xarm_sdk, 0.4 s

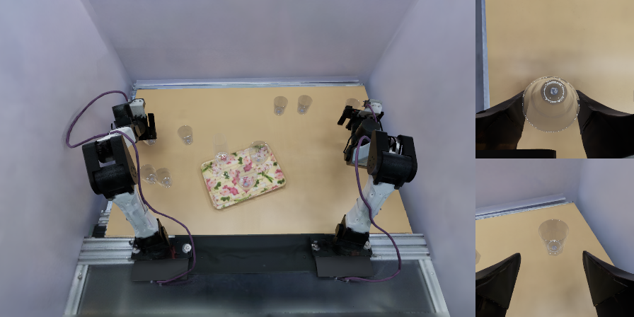R 493 -437 121, 97 -26 -4, -26 -97 0, 83. L 458 420 56, 70 3 -71, 4 -100 0, 61. Camera -160 35 948, 48 1 -88, -1 -100 -1
right.set_servo_cartesian([492.6, -437.0, 121.2, -178.0, -87.9, -17.1])
right.set_gripper_position(842)
left.set_servo_cartesian([457.8, 420.1, 55.7, 180.0, -44.4, 2.5])
left.set_gripper_position(621)

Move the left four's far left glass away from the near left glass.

right.set_servo_cartesian([492.6, -436.9, 121.1, -178.0, -87.9, -17.1])
right.set_gripper_position(849)
left.set_servo_cartesian([456.8, 420.6, 62.2, 180.3, -44.8, 2.9])
left.set_gripper_position(846)
